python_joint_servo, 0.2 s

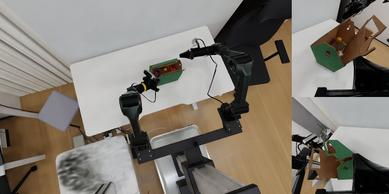R joints -5 135 -82 84 68 -96, 464 -138 211, 24 90 -36, 66 -43 -62, 0. L joints -8 120 -48 79 -54 -43, 338 73 194, 21 -84 -49, -86 -41 32, 0. Camera 42 257 1255, 20 -6 -98, -29 -96 0
right.servo_j([-0.085, 2.362, -1.423, 1.463, 1.180, -1.673])
right.gripper.move(0.000)
left.servo_j([-0.146, 2.086, -0.838, 1.371, -0.943, -0.750])
left.gripper.move(0.000)

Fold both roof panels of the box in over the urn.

right.servo_j([-0.083, 2.347, -1.414, 1.444, 1.185, -1.672])
left.servo_j([-0.139, 2.093, -0.924, 1.422, -0.923, -0.825])
